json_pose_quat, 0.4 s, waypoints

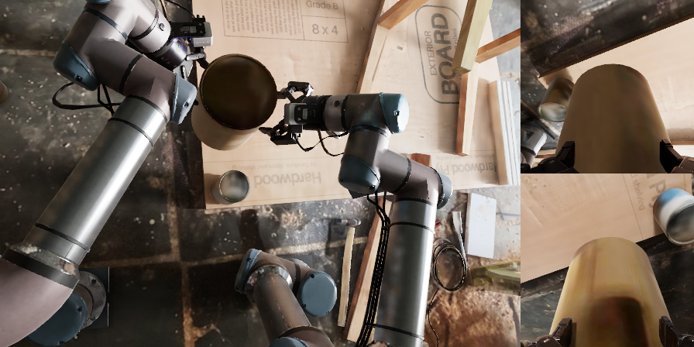R 448 -154 310, 22 59 -77, -94 35 0, 88. L 504 -1 310, -21 -60 -77, 94 -34 0, 88. Camera 185 97 1118, 14 -27 -95, -3 -96 27
{"right": {"position": [0.448, -0.154, 0.310], "rotation": [0.274, -0.538, 0.773, 0.194], "gripper": 0.088}, "left": {"position": [0.504, -0.001, 0.310], "rotation": [0.195, 0.770, 0.542, -0.276], "gripper": 0.088}}

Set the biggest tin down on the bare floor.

{"right": {"position": [0.450, -0.126, 0.292], "rotation": [0.278, -0.538, 0.771, 0.196]}, "left": {"position": [0.503, 0.023, 0.294], "rotation": [0.198, 0.770, 0.539, -0.279]}}
